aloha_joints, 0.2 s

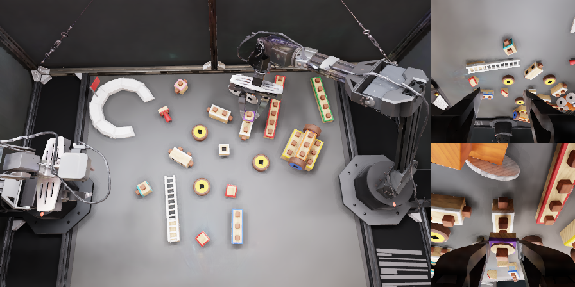R joints -45 29 -5 24 83 56, 220 -104 73, -47 13 -87, -27 -96 0, 31. L joints -2 -51 40 1 75 -4, -1 289 236, -1 -44 -90, 100 0 -1, 51. Camera -146 0 925, 31 0 -95, -3 -100 -1
[-0.041, -0.885, 0.701, 0.019, 1.318, -0.069, 0.90, -0.781, 0.511, -0.091, 0.421, 1.445, 0.972, 0.55]

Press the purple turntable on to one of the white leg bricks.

[-0.041, -0.885, 0.701, 0.019, 1.318, -0.069, 0.91, -0.791, 0.510, -0.070, 0.431, 1.417, 0.962, 0.00]
